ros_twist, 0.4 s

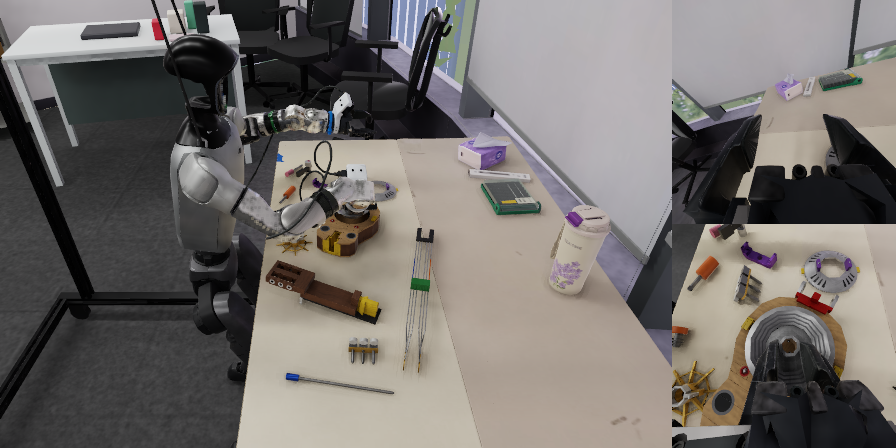R 314 72 63, -8 70 -71, 100 7 -5, 23. L 373 335 176, 97 20 -14, 16 -94 -29, 69. Camera 257 -963 768, 1 81 -59, 100 -2 0

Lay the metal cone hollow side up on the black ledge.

right_twist: {linear: {x: 0.000, y: 0.001, z: -0.002}, angular: {x: 0.00, y: 0.00, z: 0.00}}
right_gripper: {position: 0.007}
left_twist: {linear: {x: 0.000, y: 0.000, z: 0.000}, angular: {x: 0.00, y: 0.00, z: 0.00}}
left_gripper: {position: 0.068}
